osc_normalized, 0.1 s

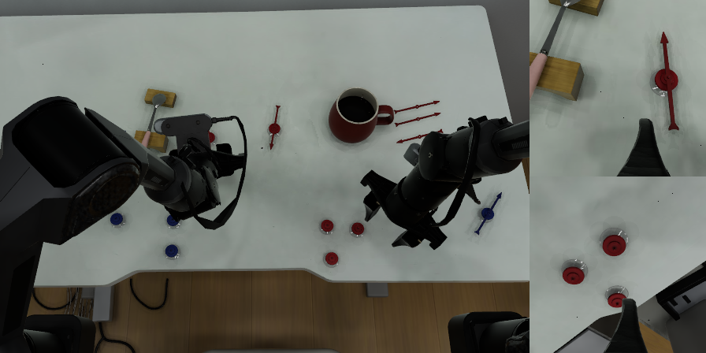R 190 -189 105, -13 15 -98, -73 -68 0, 51. L 338 109 76, 64 2 -77, 9 -100 4, 51. Camera -1 5 855, 35 0 -94, -2 -100 -1

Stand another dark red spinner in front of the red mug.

[0.000, -0.022, 0.003, 0.007, 0.005, -0.035, -0.05, 0.015, -0.002, -0.019, 0.005, -0.004, 0.003, -0.04]
